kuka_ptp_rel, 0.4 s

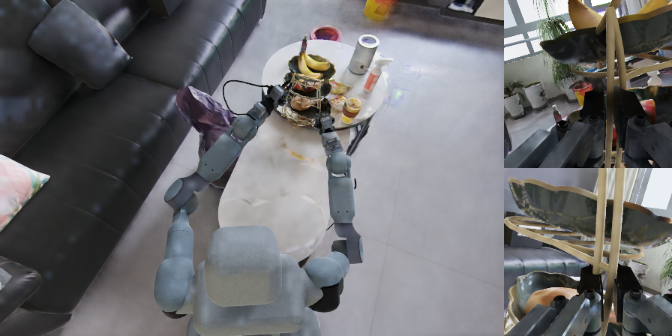R joints -32 60 26 80 15 -1 -14, 767 -344 246, 96 18 22, 11 -95 30, 8. L joints -12 -85 28 -58 -42 9 3, 783 -221 371, 70 -71 12, -66 -70 -28, 8. Camera -83 -26 1213, 48 -1 -87, -5 -100 -2

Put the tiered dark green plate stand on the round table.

R: PTP_REL {A1 7.01, A2 1.15, A3 -2.07, A4 -11.69, A5 -1.29, A6 6.66, A7 -2.75}
R: GRIP(0.0)
L: PTP_REL {A1 -3.31, A2 -5.21, A3 2.62, A4 12.78, A5 -1.50, A6 -7.29, A7 2.07}
L: GRIP(0.0)
